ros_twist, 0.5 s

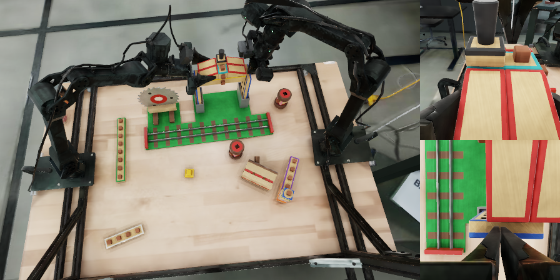R 240 -183 200, -3 30 -95, 100 4 -2, 0. L 256 -51 201, 3 -97 -24, -100 -4 0, 63. Camera -261 -15 890, 36 -2 -93, -9 -100 -2

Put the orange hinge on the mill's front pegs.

right_twist: {linear: {x: 0.004, y: -0.012, z: 0.037}, angular: {x: 0.01, y: -0.01, z: 0.00}}
right_gripper: {position: 0.000}
left_twist: {linear: {x: -0.002, y: -0.001, z: 0.000}, angular: {x: 0.00, y: 0.01, z: -0.02}}
left_gripper: {position: 0.023}
